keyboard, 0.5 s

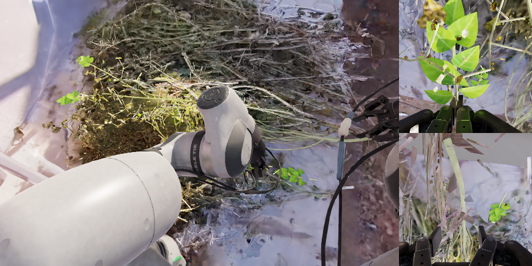R 433 727 358, -56 82 6, -10 0 -99, 56. L 120 703 233, 39 92 -11, 9 8 99, 5. Camera 915, -10 89 45, 99 11 0

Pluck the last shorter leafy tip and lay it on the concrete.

R> d8 r52 s1 z33 L> d99 f49 s55 x1
